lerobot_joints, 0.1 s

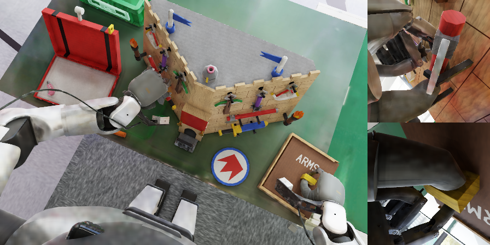R joints -19 -61 60 -93 31 -2 31, 368 -397 39, 0 0 -100, 97 -25 0, 17, tips 97 102 120, 79 144 118, 44 105 59, 26 112 67, 5 111 69. L joints -39 29 -72 -88 -83 -16 29, 477 162 131, 73 31 -62, -59 74 -33, 6, tips 45 -122 130, 37 -143 127, 12 -108 69, -7 -113 76, -29 -111 74. Camera 183 -33 974, 22 9 -97, 36 -93 0
{"right_j1.pos": -19.4, "right_j2.pos": -60.7, "right_j3.pos": 59.9, "right_j4.pos": -93.4, "right_j5.pos": 31.2, "right_j6.pos": -1.7, "right_j7.pos": 30.5, "right_grip.pos": 18, "right_thumb_x.pos": 96.9, "right_thumb_y.pos": 102.2, "right_thumb_z.pos": 120.2, "right_index_x.pos": 78.9, "right_index_y.pos": 144.1, "right_index_z.pos": 117.6, "right_middle_x.pos": 44.2, "right_middle_y.pos": 104.8, "right_middle_z.pos": 59.5, "right_ring_x.pos": 25.9, "right_ring_y.pos": 111.9, "right_ring_z.pos": 67.1, "right_little_x.pos": 4.9, "right_little_y.pos": 111.4, "right_little_z.pos": 69.4, "left_j1.pos": -39.1, "left_j2.pos": 28.9, "left_j3.pos": -71.8, "left_j4.pos": -88.3, "left_j5.pos": -83.5, "left_j6.pos": -16.2, "left_j7.pos": 29.3, "left_grip.pos": 7, "left_thumb_x.pos": 45.1, "left_thumb_y.pos": -121.8, "left_thumb_z.pos": 129.5, "left_index_x.pos": 37.1, "left_index_y.pos": -143.2, "left_index_z.pos": 127.4, "left_middle_x.pos": 11.9, "left_middle_y.pos": -107.9, "left_middle_z.pos": 69.2, "left_ring_x.pos": -7.1, "left_ring_y.pos": -113.0, "left_ring_z.pos": 75.6, "left_little_x.pos": -28.9, "left_little_y.pos": -110.5, "left_little_z.pos": 74.2}

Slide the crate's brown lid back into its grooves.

{"right_j1.pos": -19.5, "right_j2.pos": -60.3, "right_j3.pos": 60.0, "right_j4.pos": -93.6, "right_j5.pos": 31.3, "right_j6.pos": -1.2, "right_j7.pos": 30.8, "right_grip.pos": 0, "right_thumb_x.pos": 96.9, "right_thumb_y.pos": 101.5, "right_thumb_z.pos": 120.3, "right_index_x.pos": 78.9, "right_index_y.pos": 143.6, "right_index_z.pos": 117.5, "right_middle_x.pos": 44.2, "right_middle_y.pos": 104.8, "right_middle_z.pos": 59.4, "right_ring_x.pos": 25.9, "right_ring_y.pos": 111.9, "right_ring_z.pos": 67.1, "right_little_x.pos": 4.9, "right_little_y.pos": 111.4, "right_little_z.pos": 69.4, "left_j1.pos": -39.1, "left_j2.pos": 28.9, "left_j3.pos": -71.8, "left_j4.pos": -88.3, "left_j5.pos": -83.5, "left_j6.pos": -16.2, "left_j7.pos": 29.3, "left_grip.pos": 0, "left_thumb_x.pos": 45.1, "left_thumb_y.pos": -121.2, "left_thumb_z.pos": 129.9, "left_index_x.pos": 37.1, "left_index_y.pos": -142.6, "left_index_z.pos": 127.2, "left_middle_x.pos": 11.9, "left_middle_y.pos": -107.9, "left_middle_z.pos": 69.2, "left_ring_x.pos": -7.1, "left_ring_y.pos": -113.0, "left_ring_z.pos": 75.6, "left_little_x.pos": -28.9, "left_little_y.pos": -110.6, "left_little_z.pos": 74.2}
